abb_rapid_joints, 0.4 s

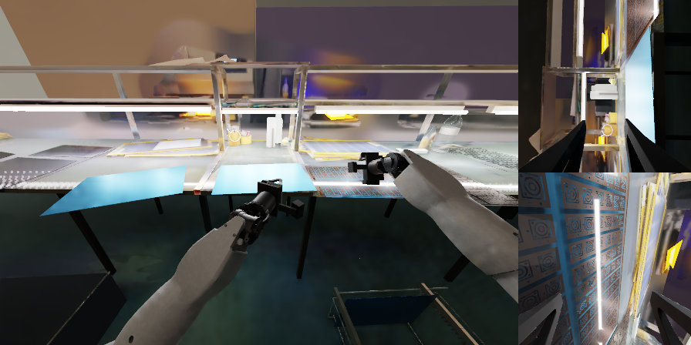R joints -52 -46 31 81 38 -15 55, 831 -404 51, 84 -1 -55, 55 -1 84, 89. L joints 30 26 -34 -122 -59 21 38, 619 -3 94, 88 -47 -1, -1 1 -100, 40. Torso joints -625. Base. Camera 147 60 382, 89 0 -45, 1 -100 0
T_ROB_R: MoveAbsJ [-51.6,-46.1,31.0,80.8,38.1,-14.7,55.3], vmax, fine, tool0;
T_ROB_R: g_MoveTo 89.1;
T_ROB_L: MoveAbsJ [29.6,26.4,-34.3,-121.5,-59.0,20.9,38.1], vmax, fine, tool0;
T_ROB_L: g_MoveTo 39.8;
Set_torso [-625.0];
Set_base [0.0,0.0,0.0];

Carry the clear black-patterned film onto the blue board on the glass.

T_ROB_R: MoveAbsJ [-46.5,-50.5,28.4,89.4,36.2,-18.2,56.6], vmax, fine, tool0;
T_ROB_R: g_MoveTo 89.8;
T_ROB_L: MoveAbsJ [29.9,26.4,-33.9,-118.5,-51.8,11.1,34.7], vmax, fine, tool0;
T_ROB_L: g_MoveTo 40.9;
